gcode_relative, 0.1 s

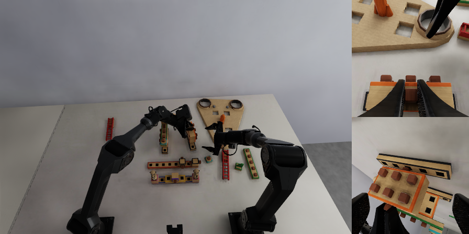R 383 -186 91, 44 64 -63, -89 24 -38, 91. L 441 -110 110, 12 -71 -70, -99 -15 -1, 13. Camera -96 -35 887, 62 0 -79, -3 -100 -3

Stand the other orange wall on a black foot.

T1 G91 G1 X0.0 Y0.0 Z0.0 A0.0 B0.0 C0.0 S90.8
T2 G91 G1 X0.6 Y-0.2 Z-1.5 A0.0 B0.0 C0.0 S0.0
